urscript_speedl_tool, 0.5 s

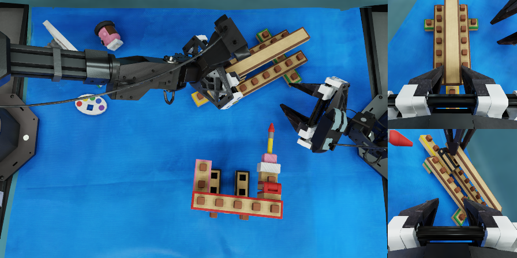R 221 701 238, -70 41 58, 26 -61 75, 47. L 91 681 291, 63 70 33, 48 -2 -88, 31. Camera 770, 1 97 23, 100 -1 0

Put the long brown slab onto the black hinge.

speedl(in_tool([0.000, 0.000, 0.000, 0.00, 0.00, 0.00]), a=5) # right
rq_move(63) # right
speedl(in_tool([0.007, 0.004, -0.021, -0.02, 0.04, 0.00]), a=5) # left
rq_move(255) # left
